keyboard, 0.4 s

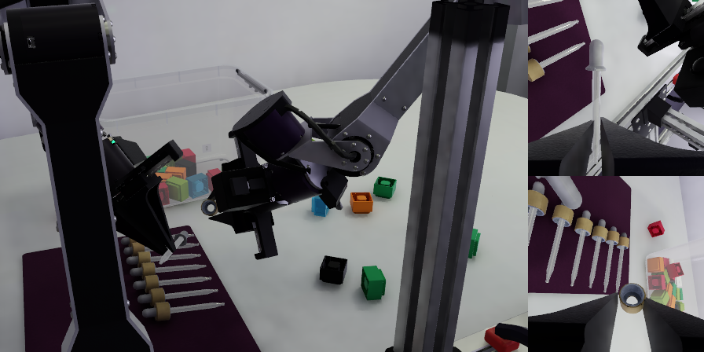R -65 425 738, -66 55 52, -22 -79 57, 21. L -112 397 598, 61 75 -28, 78 -62 5, 5. Camera 518, 0 46 89, 100 0 0

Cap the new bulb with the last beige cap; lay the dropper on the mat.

R> a8 r5 s30 i12 q1 l7 x21 L> x5
